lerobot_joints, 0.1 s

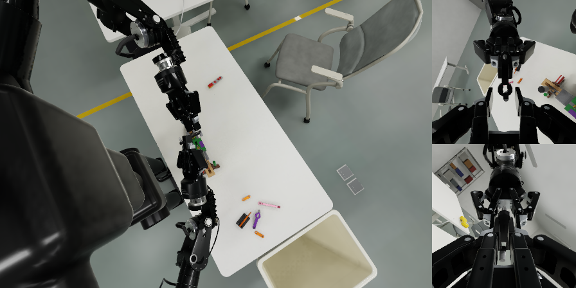R joints 13 -27 32 90 -29 40 27, 266 8 372, 32 90 30, 51 -43 74, 11. L joints -101 44 29 -101 -17 -35 6, 295 36 370, -3 -87 -49, -52 43 -74, 36. Camera 280 -142 846, 11 21 -97, 89 -46 0
{"right_j1.pos": 12.6, "right_j2.pos": -27.3, "right_j3.pos": 32.0, "right_j4.pos": 89.9, "right_j5.pos": -29.1, "right_j6.pos": 39.8, "right_j7.pos": 27.5, "right_grip.pos": 13, "left_j1.pos": -100.9, "left_j2.pos": 43.9, "left_j3.pos": 28.8, "left_j4.pos": -100.5, "left_j5.pos": -17.4, "left_j6.pos": -34.5, "left_j7.pos": 6.5, "left_grip.pos": 41}

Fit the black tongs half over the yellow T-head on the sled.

{"right_j1.pos": 12.6, "right_j2.pos": -27.3, "right_j3.pos": 32.0, "right_j4.pos": 89.9, "right_j5.pos": -29.1, "right_j6.pos": 39.8, "right_j7.pos": 27.5, "right_grip.pos": 0, "left_j1.pos": -100.4, "left_j2.pos": 42.3, "left_j3.pos": 28.5, "left_j4.pos": -100.4, "left_j5.pos": -17.3, "left_j6.pos": -33.2, "left_j7.pos": 5.8, "left_grip.pos": 41}
